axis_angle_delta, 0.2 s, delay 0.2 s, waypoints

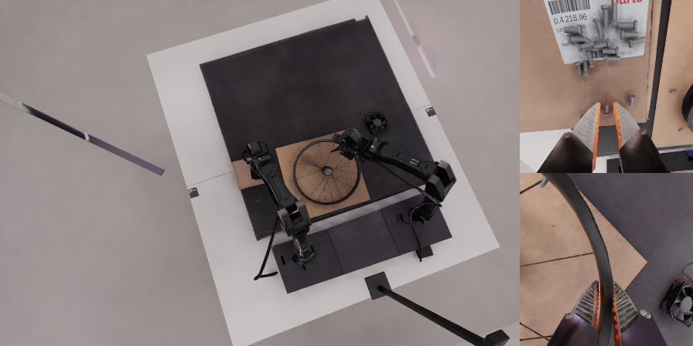R 412 -66 105, 40 1 -92, 60 -75 26, 14. L 405 337 102, -1 -1 -100, -22 -97 1, 15. Camera 196 416 1303, 18 -6 -98, -33 -94 0

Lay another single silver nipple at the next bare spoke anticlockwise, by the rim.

right position: 0.1 0.2 0.1; rotation: 0.97 0.21 0.11 0.3; gripper: 0.9
left position: -0.1 -0.1 -0.5; rotation: 0.45 0.89 -0.01 0.2; gripper: 1.3
